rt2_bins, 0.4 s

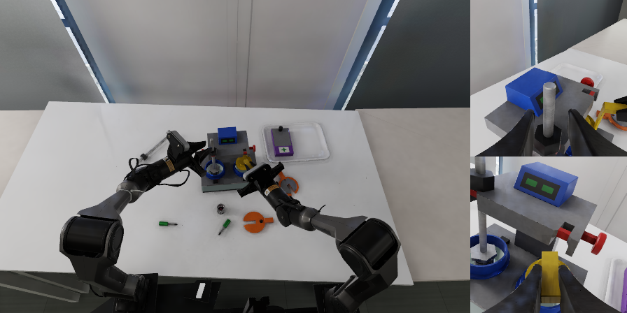R 374 -31 164, 82 47 -31, 55 -81 22, 14. L 399 113 233, 66 -72 -20, -74 -67 0, 29. Camera -107 9 960, 55 1 -84, 4 -100 1

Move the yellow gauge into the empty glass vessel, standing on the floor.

0 128 128 128 128 128 128 255 123 133 132 128 128 128 178
